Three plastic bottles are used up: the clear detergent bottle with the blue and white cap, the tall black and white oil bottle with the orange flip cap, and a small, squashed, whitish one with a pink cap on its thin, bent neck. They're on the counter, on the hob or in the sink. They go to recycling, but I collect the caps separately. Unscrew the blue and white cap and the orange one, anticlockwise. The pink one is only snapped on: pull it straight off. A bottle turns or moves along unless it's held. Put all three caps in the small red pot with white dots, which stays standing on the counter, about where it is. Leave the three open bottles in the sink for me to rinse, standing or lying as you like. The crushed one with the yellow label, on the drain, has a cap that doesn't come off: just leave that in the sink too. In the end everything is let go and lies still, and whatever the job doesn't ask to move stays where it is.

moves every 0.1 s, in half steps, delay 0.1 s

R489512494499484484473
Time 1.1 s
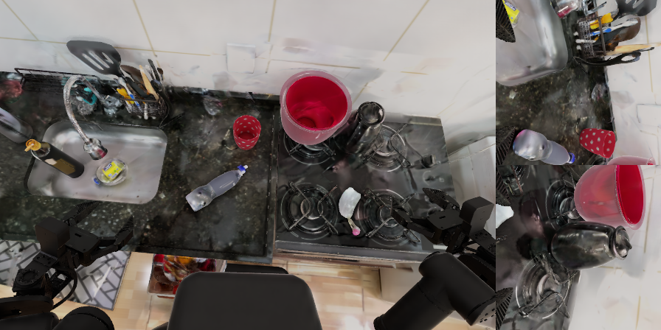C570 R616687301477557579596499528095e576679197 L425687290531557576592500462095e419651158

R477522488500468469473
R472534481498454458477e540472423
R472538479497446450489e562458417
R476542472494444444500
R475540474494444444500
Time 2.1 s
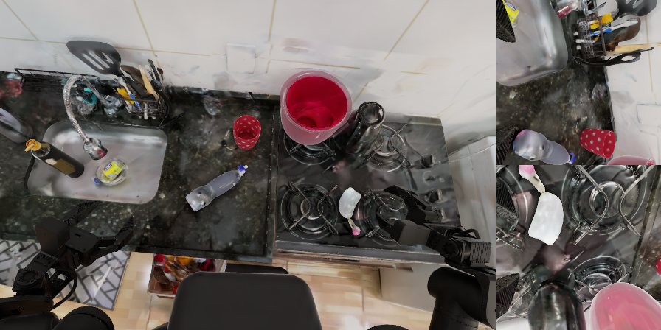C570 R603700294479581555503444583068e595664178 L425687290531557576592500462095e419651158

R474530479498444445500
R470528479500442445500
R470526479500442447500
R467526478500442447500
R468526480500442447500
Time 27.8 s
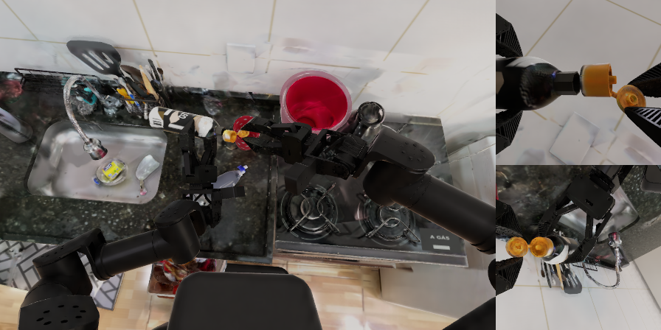C570 R503657328420544540479416550027e620616246 L475667343497472596553581526059e407671243

R502496502
R500496502
R500496502
R500496502
R500496502
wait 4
R511510514505484485490 L475512495499498492490
R522520528511466470490 L449524487497496486490
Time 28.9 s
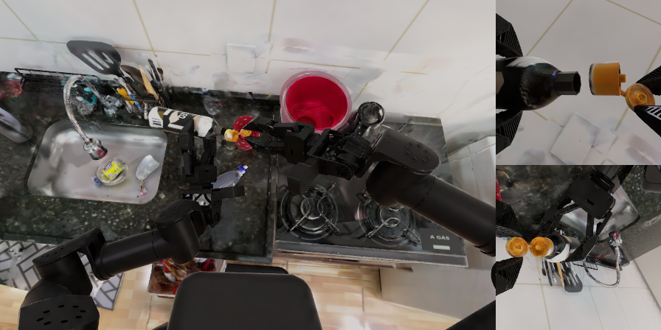C570 R504657328420545538476416549027e619615246 L474667343496472596554580526059e406671242

R527520544517456460490 L419546469496496480490
R524518538520448456490 L406558453497496474490
R517522537524444455490 L396568444495496474490
R511528539528446456490 L398566444495498474490
R503538540532448455490e399488580 L396562444496498476490e451466422
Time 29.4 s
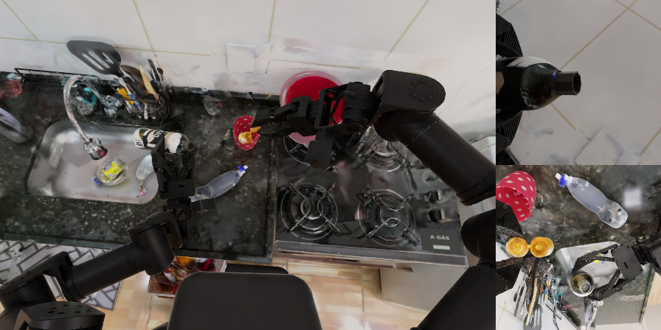C570 R511664334430570513431429512027e605611263 L453678334487475596570567527059e394666228

R496542542534448455490e393490571 L396560444494498477490e459466424
R480542544535452459490 L390562445491496475490
R474544548535456459490 L386556448494494477490
R467546553535460459490 L386548456494494477490
R464550558537462456490 L385546461494496477490e475462456
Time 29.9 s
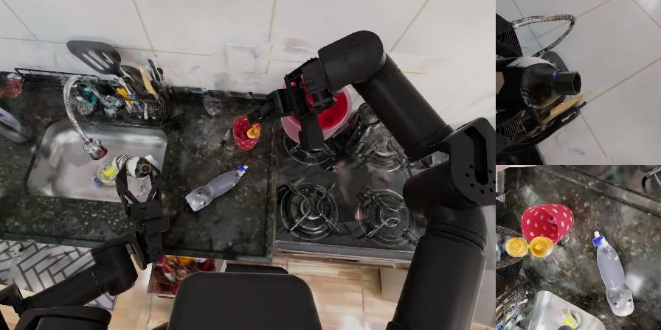C570 R511677347460590515414469459027e581607279 L425691321479483596583548527059e383656215

R467552549527468462490 L380540470494494479490e483468454
R471552538521474470490 L373540473492490477490
R486530521511486484490 L374530489492490477490
R494510501501496496490 L374524503492490477490
R505502503 L380514521490486478490e485472497
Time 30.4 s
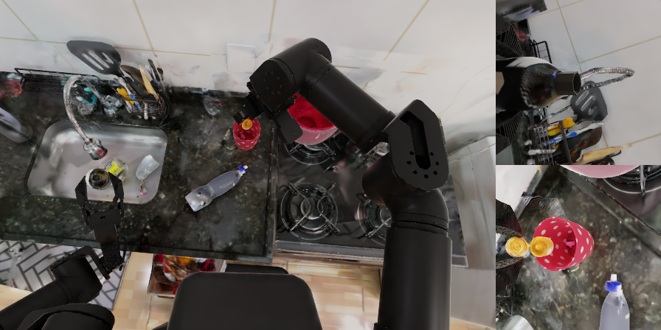C570 R505687357478594527422499438027e564606283 L394700316469494595590529531059e377647209

R504504501 L382508532490484479490e487476498
R504504501 L389496549492484479490
R504504501 L394496565490482479490
L408488583492482481490
L414484594492480481490
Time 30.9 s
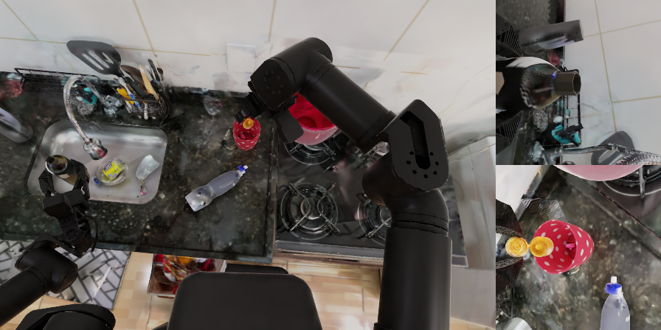C570 R506687357478594527421500438027e564606283 L364704328455513588589515544059e374642213

L424484604492478481490
L434484612495478483490e525548546
Re498490500 L453510598497482484490e544572549
Re498488500 L465534582499484486490
R502496502 L482558546500490492490
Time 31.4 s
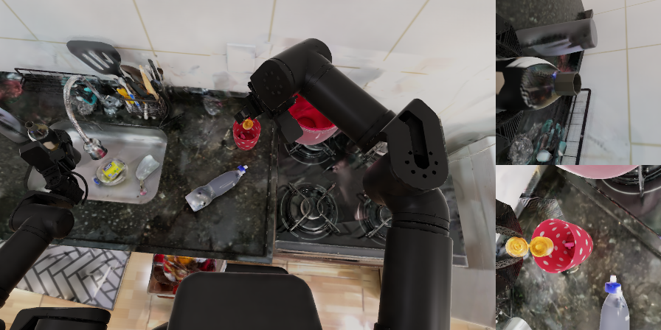C570 R506688357478594527421499438027e564605283 L347708351443529577581506558059e379650224

R498498498 L497568519
L500556502
L500538500
L499510504502502500520
L500502502502502500520
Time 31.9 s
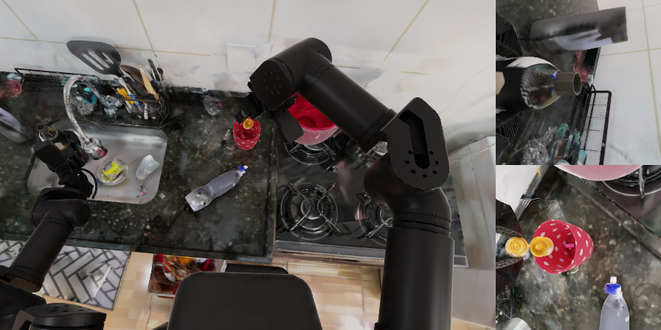C570 R506687357479594527422500438027e564604283 L346721355441530575579505561059e388661230

L500498500502500500517
L502506498500500500508
L502508498
L504510497
L504506497
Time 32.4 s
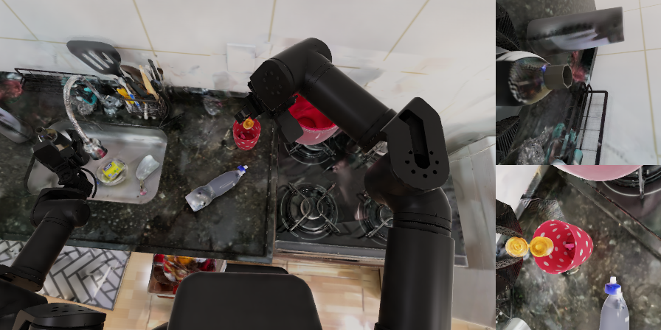C570 R506687357479594527421500438027e564604283 L346720355441528575579504561078e388661230

L502506498
L502504500
hold
hold
hold
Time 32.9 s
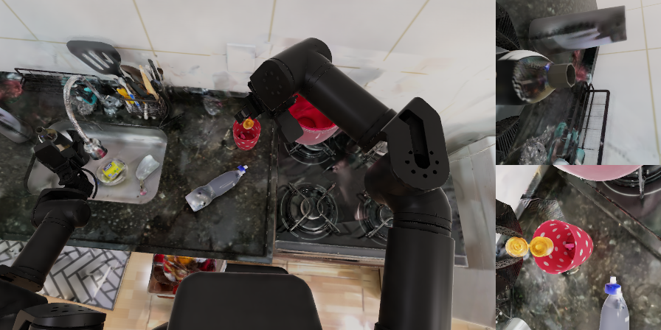C570 R506687357479594527421500438027e564605283 L346721355441529576580504561078e388661230

hold
R500522498 L516492479500500500508
R499544496 L533484457500500500508
R503568493 L552484441496504501507
R503578493 L563486435494504501500
R501576494 L589506444486512503500
R499570494 L610524457478522504500
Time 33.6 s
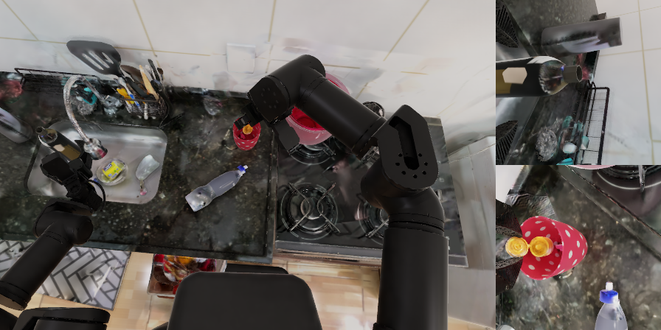C570 R506699357478594528421500438027e564610283 L358718343442531575580506559086e382655221

R499552496 L621528463471528508500e484478483
R501540494 L622526467467532508500e486478490
R502522498500500498514 L621512471467534508500
R502510498 L617502472465534511500
L623496471463538509500
